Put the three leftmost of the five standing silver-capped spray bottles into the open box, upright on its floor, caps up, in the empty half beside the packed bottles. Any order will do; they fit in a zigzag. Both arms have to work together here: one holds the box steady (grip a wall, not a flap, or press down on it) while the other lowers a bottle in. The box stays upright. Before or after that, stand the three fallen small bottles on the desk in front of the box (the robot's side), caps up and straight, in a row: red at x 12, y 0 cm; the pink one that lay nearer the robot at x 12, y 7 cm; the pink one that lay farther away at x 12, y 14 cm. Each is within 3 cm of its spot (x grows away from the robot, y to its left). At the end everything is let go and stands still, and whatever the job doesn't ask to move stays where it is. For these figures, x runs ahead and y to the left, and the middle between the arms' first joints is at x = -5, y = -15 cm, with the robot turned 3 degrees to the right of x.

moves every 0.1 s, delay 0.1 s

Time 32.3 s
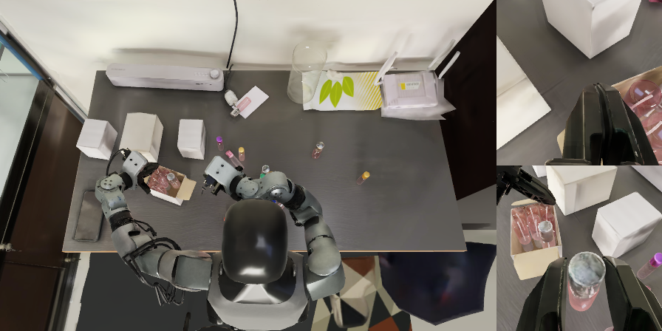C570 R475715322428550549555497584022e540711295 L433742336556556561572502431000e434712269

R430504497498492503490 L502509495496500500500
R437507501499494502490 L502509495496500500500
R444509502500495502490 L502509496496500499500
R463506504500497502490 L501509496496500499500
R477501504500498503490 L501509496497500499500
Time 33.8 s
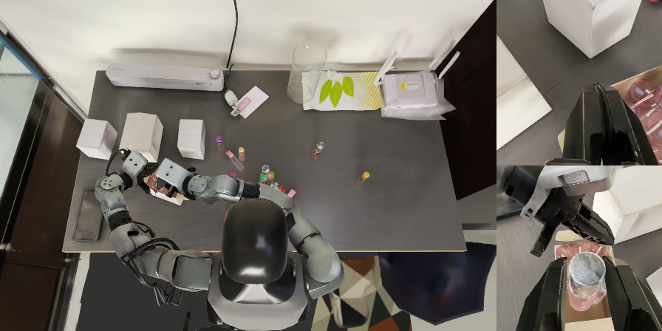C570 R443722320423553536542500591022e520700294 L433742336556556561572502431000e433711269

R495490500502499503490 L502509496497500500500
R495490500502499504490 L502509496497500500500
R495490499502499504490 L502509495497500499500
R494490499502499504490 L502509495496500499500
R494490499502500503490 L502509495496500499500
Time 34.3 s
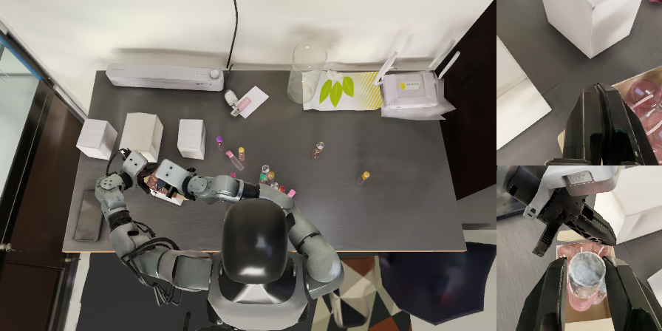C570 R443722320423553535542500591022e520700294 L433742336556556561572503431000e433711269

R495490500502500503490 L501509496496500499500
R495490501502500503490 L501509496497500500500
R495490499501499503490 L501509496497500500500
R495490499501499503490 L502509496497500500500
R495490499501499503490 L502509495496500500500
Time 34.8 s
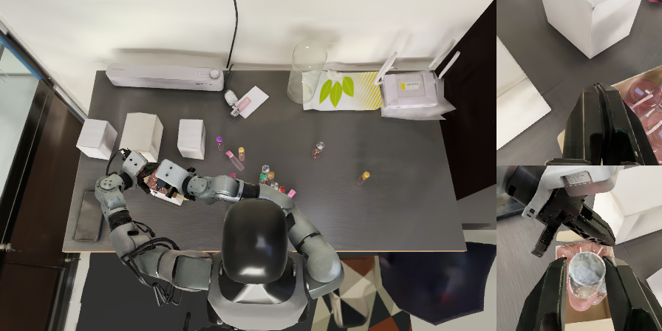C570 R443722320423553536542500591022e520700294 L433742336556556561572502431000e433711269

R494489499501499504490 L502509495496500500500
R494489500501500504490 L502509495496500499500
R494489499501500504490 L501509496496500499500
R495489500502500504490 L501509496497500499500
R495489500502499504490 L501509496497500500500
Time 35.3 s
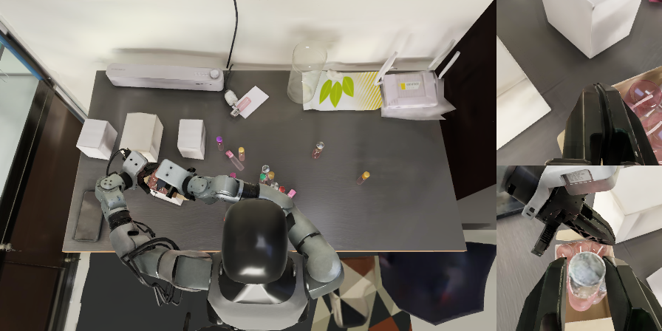C570 R443722320423553536542500591022e520700294 L433742336556556561572502431000e433711269

R494489499501499504490 L501509496497500500500
R494490499501499504490 L502509495496500500500
R495490500501500504490 L502509495496500500500
R494489499502499504490 L501509495496500500500
R494489499502499503490 L501509495497500499500
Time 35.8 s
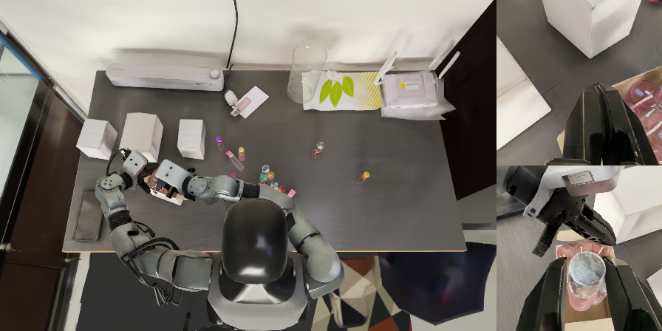C570 R443722320423553536542500591022e520700294 L433742336556556561572502431000e433711269

R494489499502499504490 L501508496497500499500
R495490500501500503490 L501508496497500499500
R495490500501500503490 L501509496496499500500
R495490500501500503490 L501509496496499500500
R495490500501499504490 L502508496496500500500
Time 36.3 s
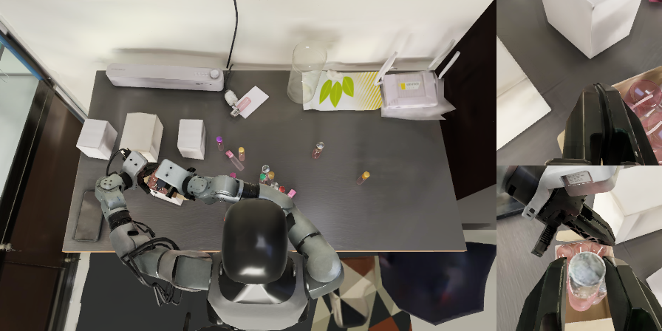C570 R443722320423553536542500591022e520700294 L433742336556556561572502431000e433711269

R495489500501499504490 L501509495497500499500
R494489499501499504490 L501509495497500499500
R494489499502500504490 L501509496497500499500
R494489499502500504490 L501509496496500499500
R495489500502500504490 L501509496496500500500
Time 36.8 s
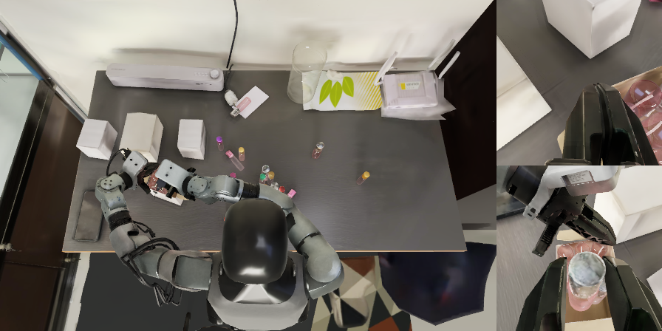C570 R443722320423553536542500591022e520700294 L433742336556556561572502431000e433711269

R494489500501499504490 L501509496496500500500
R494490499501499504490 L501509496497500500500
R494490499501499504490 L502509495497500500500
R494489499502499504490 L501509495497500500500
R494489499501499504490 L502508495496500500500
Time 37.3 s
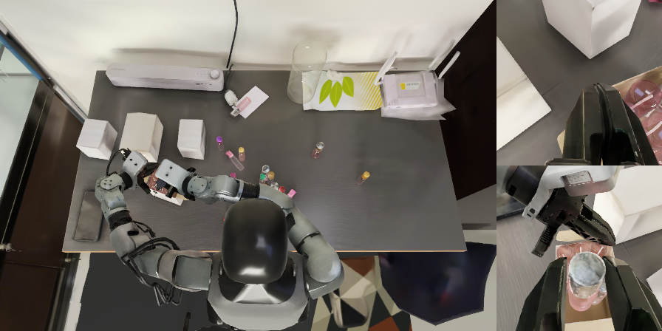C570 R443722320423553536542500591022e520700294 L433742336556556561572503431000e433711269

R494490499501499504490 L501509495496500499500
R495490499501500503490 L501509496496500500500
R495490500502500503490 L501509496497500500500
R495490500502500503490 L501509496497500500500
R494489499501499504490 L501509495496500500500
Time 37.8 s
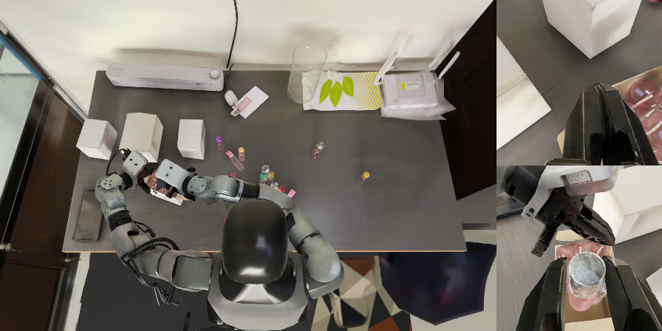C570 R443722320423553536542500591023e520700294 L433742336556556561572502431000e433711269

R494489499501499504490 L502509495496500499500
R493489498502499505490 L502509495496500499500
R492489497503499507490 L501509496497500500500
R492491497503499507490 L501509496497500500500
R493493498503499506490 L501509496496500500500
R494500500503499504490 L502509495496500500500
R494506499502499504490 L501509495496500500500
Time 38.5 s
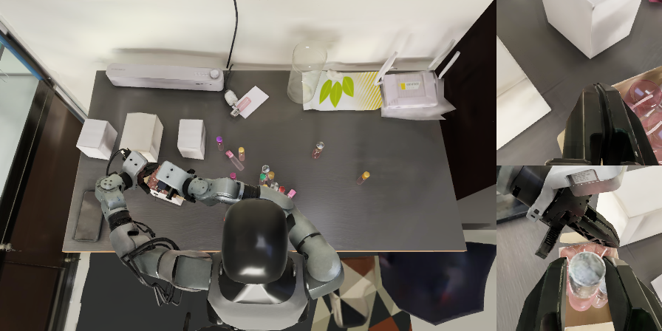C570 R443722319421551536542501591023e521702293 L433742336556556561572502431000e433711269

R495514500502500504490 L502508495497500500500
R496518502502500503490 L501509496497500499500
R497519504503499503490 L501509496497500499500
R499519506503499504490 L501509496496500499500
R500515506503499504490 L501509495496500500500
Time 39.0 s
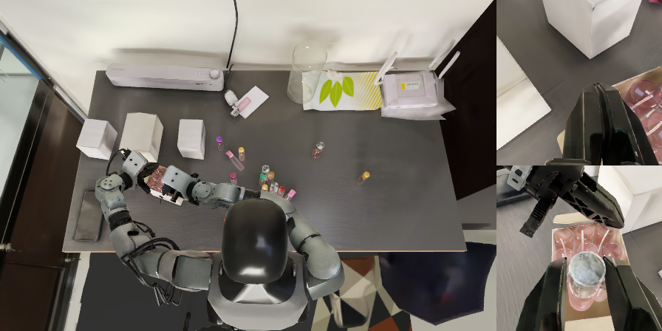C570 R444734320422551536542501591023e522707292 L433742336556556561572502431000e433711269

R501511507503499504490 L501509496496500500500
R499502506504499503490 L501508496496500500500
R497497503503499503490 L501509495496500500500
R495492502503499503514 L501509495497500500500
R495492501502499503509 L501508495497500500500
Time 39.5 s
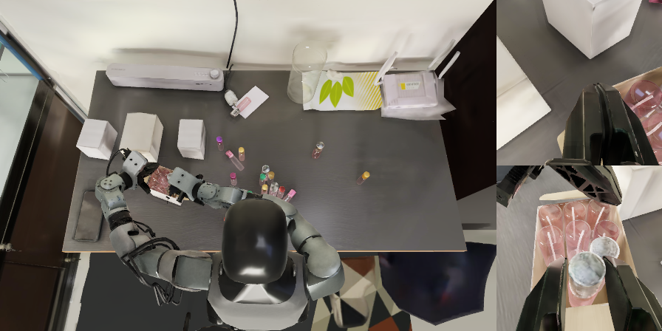C570 R445740322422550536542501591024e524710291 L433742336556556561572502431000e433711269

R495491501502499503506 L501508496497500500500
R495491500502499503500 L501509496496500500500
R495491500502499503500 L501509496496500500500
R495491500502499503500 L501509496496500500500
R495491500502499503500 L501509495496500500500
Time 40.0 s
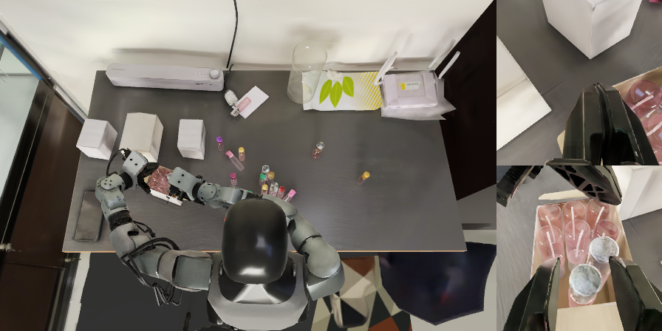C570 R445741322421550536542501591032e524710291 L433742336556556561572502431000e433711269

R495491500502499503500 L501509495497500500500
R495492500502499503500 L501508496497500500500
R496494500 L501508496497500500500
R498496500 L501509495496500499500
R498497500 L501509495496500499500
R498497500 L501509495496500499500
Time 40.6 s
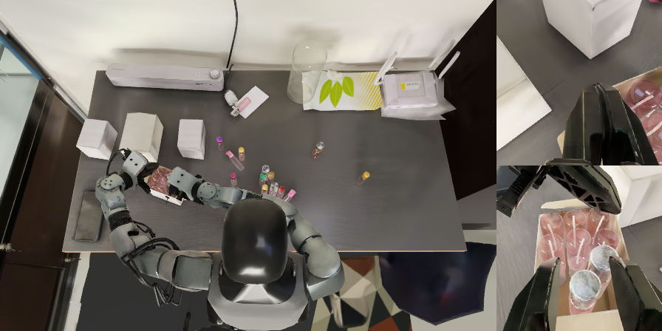C570 R445739322420548537542500591032e524710291 L433742336556556561572503431000e433711269

R499498500 L501509496496500500500
R499498500 L501509496496500500500
R499498500 L501508496497500500500
R499498500 L501508496
L501508496
L501508496497500500500
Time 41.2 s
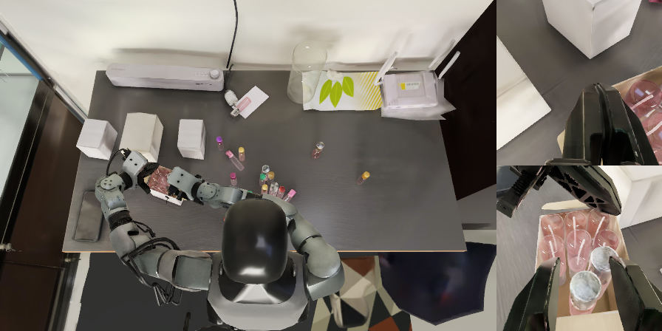C570 R444739322420548537542500591032e524710291 L433742336556556561572502431000e433711269

L501508496497500500500
L501508496496500500500
L501508496497500500500
L501508496497500500500
L501508496497500500500
R501494500 L501508496497500500500
R502489500 L501508496497500500500
R516487501499502499500 L501508496497500500500
R529489503497504499500 L501508496497500500500
R546495503496506499500 L501508496497500500500
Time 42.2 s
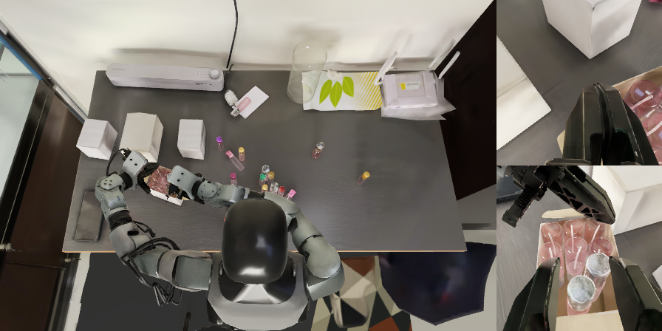C570 R447735323420547538543499590032e527710292 L433742336556556561572502431000e433711269

R554502501496507499500 L501508496497500500500
R562504500496508499500 L501507497
R564503500497509499500 L501506497
R565500500497510500500e546517481 L501506497
R566500502498512499500e543515477 L501507496
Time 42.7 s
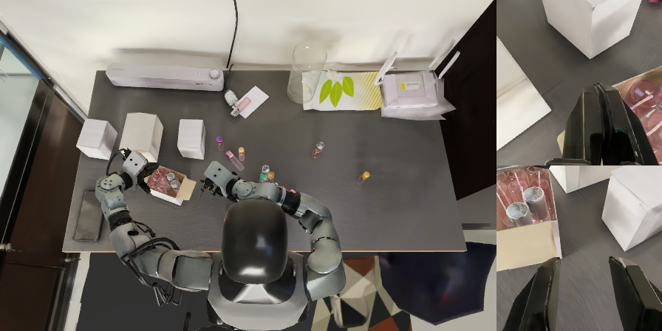C570 R474737326427551546555502584032e548716291 L433743336556556561572502431000e433711269

R568498504498514498504 L501506497
R572497507500516497500 L501506497
R570498503499517498500 L501506497
R570497503499518497500 L500506497
R554499504499515498500 L501506497
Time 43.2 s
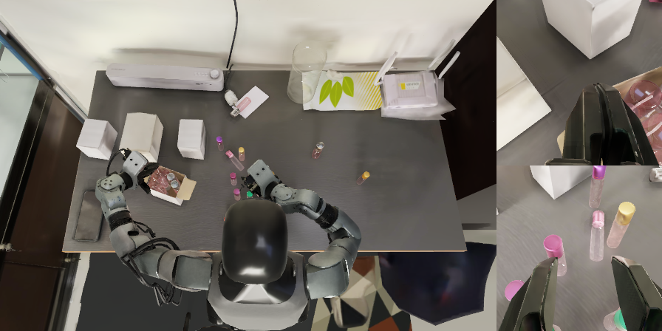C570 R502737329440554559571502570035e565719282 L433743336556556561572503431000e433711269

R540501506499512498500e514500483 L500507496497500500500
R519504505499507499500e503503491 L501506496
R510506505500504499500 L500507496497500500500
R504506503 L500507496
R504506501 L500506497
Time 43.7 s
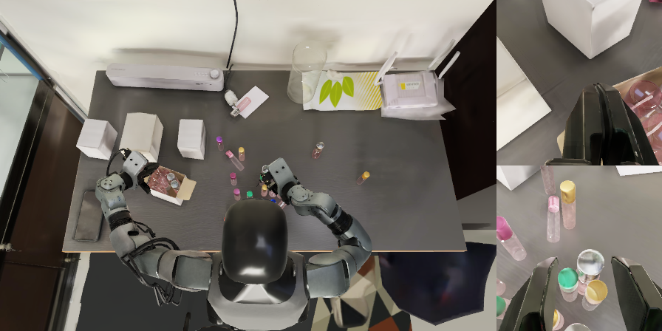C570 R516737331451555568581501558035e572719275 L433743336556556561572503431000e433711269

R502506499 L501507496
R502505498 L501506496
R503506498 L501506496
R502505498 L501506497
R502505498 L500506497
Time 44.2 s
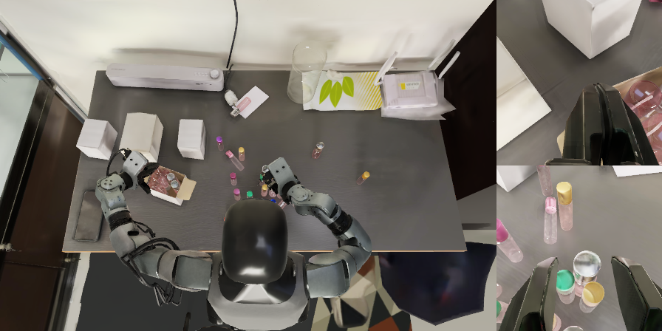C570 R517737332451554568581500558035e572719275 L433743336556556561572503431000e433711269

R502505498 L500506497
R502505498 L500507496
R502505498 L501506497
R502505498 L501506497
R502505498 L501507496
R502504499 L500507496497499500500
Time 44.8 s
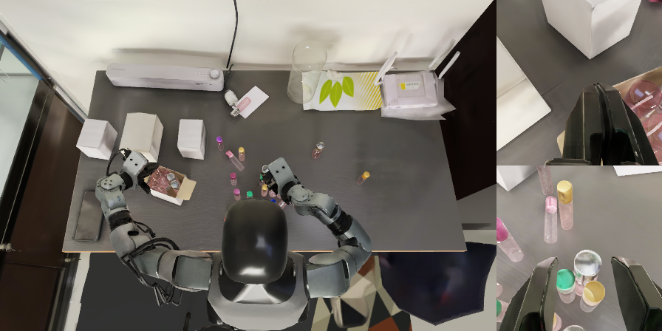C570 R517737331451555568581501558035e572719275 L433743336556556561572503431000e433711269

R502503499 L500507496
R502502500 L500506497
R502502500 L500506497
R501502500 L500506497
R501501500 L500506497
L500506497
L500506496
R502502501 L500507496497500499500
R503503503499500499500 L500506497
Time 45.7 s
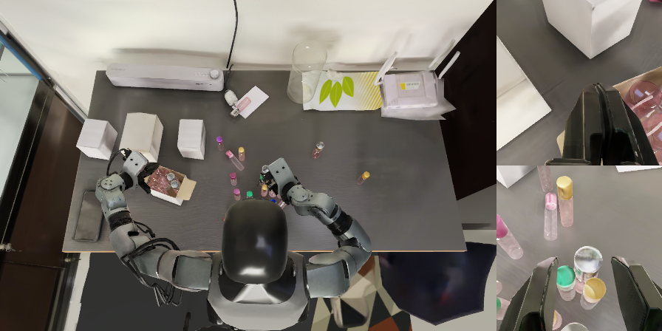C570 R517738331451555568582501558035e572719275 L433743336556556561572503431000e433711268

R501508507 L500506497
R497511510 L501507496
R494513512 L501506496
R493513511 L501506497
R495510508 L500506497
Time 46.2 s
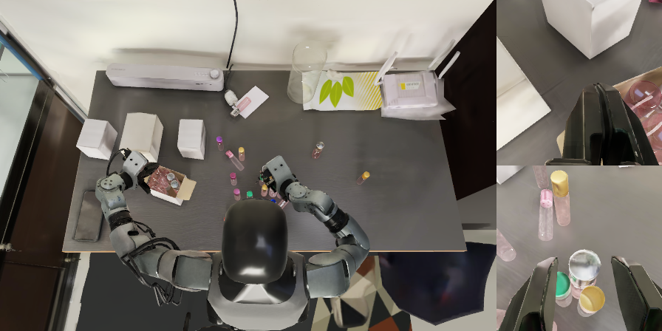C570 R516742334452557567582501558035e571719276 L433743336556556561572502431000e433711269

R497506506 L500506497
R498501503501499501480 L500507496
R499499502501499501480 L501507496
R499498501501500501488 L501506497
R500499501500500500493 L500506497
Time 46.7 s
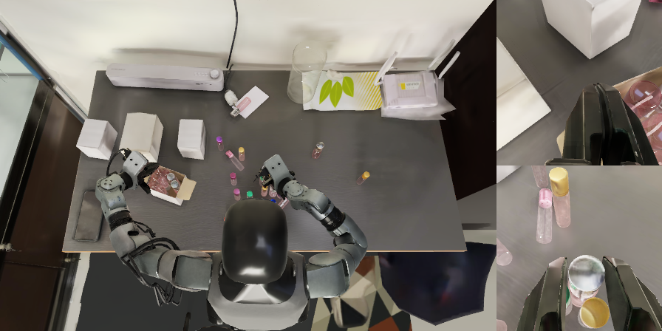C570 R515744336451556567581501558022e569720277 L433743336556556561572502431000e433711269

R500499501500500500493 L500506497
R500499501500500500493 L500507496
L501506496
L501506497
R497493502 L500506497
R495487503500498500490 L500506497
R483469505500494501490 L500507496
R475455507500491501490 L501506496
R464446506499488501490 L501506497
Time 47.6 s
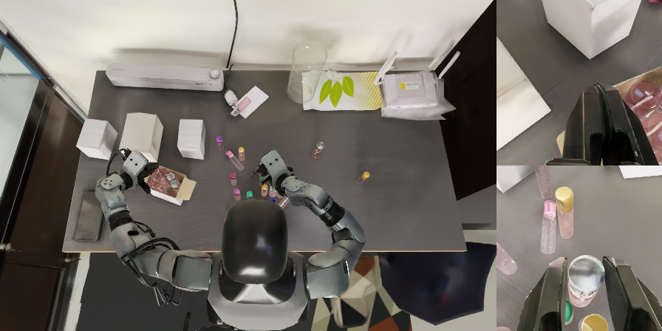C570 R511738338449556565579500562023e567717282 L433743336556556561572502431000e433711269

R461449504497487500490 L500506497
R455457501497485500490 L500506497
R453466500496484500490 L500507496
R449479497497484500490 L501506496
R446489493497484499490 L501506496
